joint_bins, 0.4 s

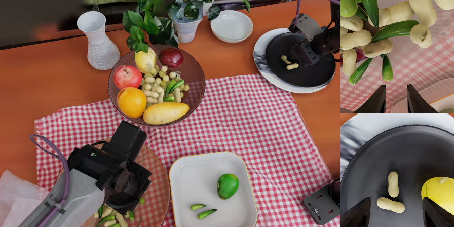R joints -26 105 66 -29 -11 -35, 384 -546 65, 43 1 -90, 19 -98 8, 53. L joints -52 122 93 -58 12 -83, 229 53 59, -13 -17 -98, 51 -85 8, 21. Camera 117 25 698, 38 -19 -91, -45 -89 0

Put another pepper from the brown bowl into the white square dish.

128 122 128 128 127 128 149 128 128 128 128 128 128 57
